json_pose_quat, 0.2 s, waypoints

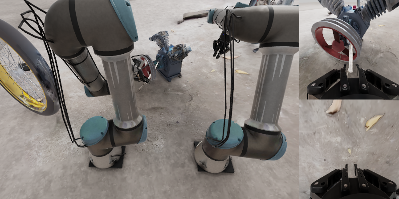R 665 -392 134, -15 25 -96, -86 -51 0, 25. L 470 79 74, 51 -40 -76, -62 -78 0, 36. Camera -334 -3 754, 68 6 -73, 5 -100 -3
{"right": {"position": [0.665, -0.392, 0.134], "rotation": [0.073, -0.859, 0.490, 0.131], "gripper": 0.025}, "left": {"position": [0.470, 0.079, 0.074], "rotation": [0.112, 0.887, -0.309, 0.325], "gripper": 0.036}}

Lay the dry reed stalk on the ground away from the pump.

{"right": {"position": [0.664, -0.392, 0.134], "rotation": [0.074, -0.859, 0.490, 0.131]}, "left": {"position": [0.476, 0.074, 0.065], "rotation": [0.111, 0.887, -0.307, 0.327], "gripper": 0.000}}
